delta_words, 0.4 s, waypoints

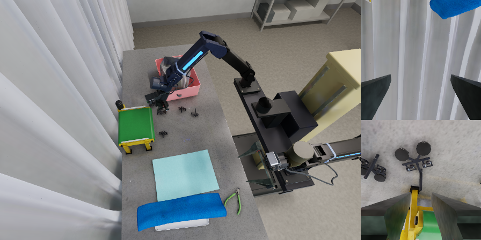R -132 864 637, -38 91 -16, 39 0 -92, 30. L 234 644 202, -98 10 -17, 18 9 -98, 86. Camera 934, 0 84 54, 100 0 0

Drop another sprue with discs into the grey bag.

R left 6 down 30 near 2 ccw 1 tipright 1 open 1 L right 0
